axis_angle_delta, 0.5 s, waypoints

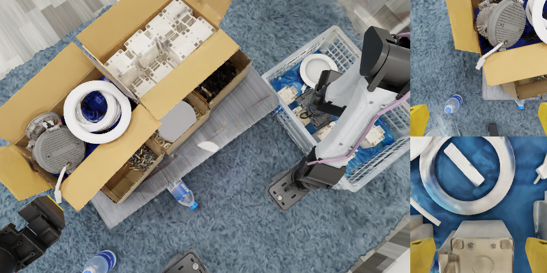R 126 -466 87, -1 -30 -95, -100 7 -1, 79. L 276 275 560, 47 1 -88, -1 -100 -2, 94. Camera 148 -3 996, 15 -11 -98, -61 -79 0

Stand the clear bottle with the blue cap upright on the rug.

right position: 0.1 -1.9 13.4; rotation: -0.70 -0.41 0.59 0.8; gripper: 8.0
left position: 0.0 0.0 0.0
